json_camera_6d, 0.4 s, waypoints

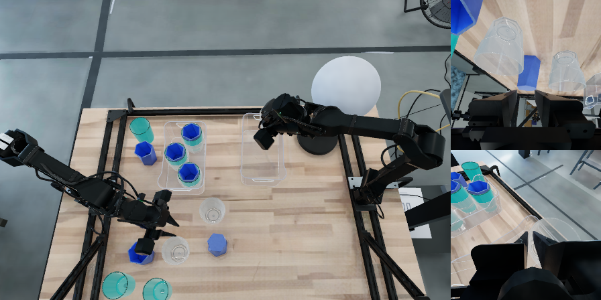R 129 -94 965, -50 -13 86, 63 -74 25, 8. L -154 240 864, 72 49 50, 21 -83 51, 26. Camera 1018, -1 -43 -90
{"right": {"position": [0.129, -0.094, 0.965], "rotation": [-0.598, -0.661, -0.453, 0.626, -0.738, 0.251], "gripper": 0.008}, "left": {"position": [-0.154, 0.240, 0.864], "rotation": [-0.663, 0.259, 0.703, 0.214, -0.834, 0.509], "gripper": 0.026}}

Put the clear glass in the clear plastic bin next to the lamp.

{"right": {"position": [0.133, -0.091, 0.981], "rotation": [-0.599, -0.662, -0.450, 0.626, -0.738, 0.252], "gripper": 0.000}, "left": {"position": [-0.154, 0.254, 0.874], "rotation": [-0.666, 0.257, 0.700, 0.215, -0.833, 0.510], "gripper": 0.027}}
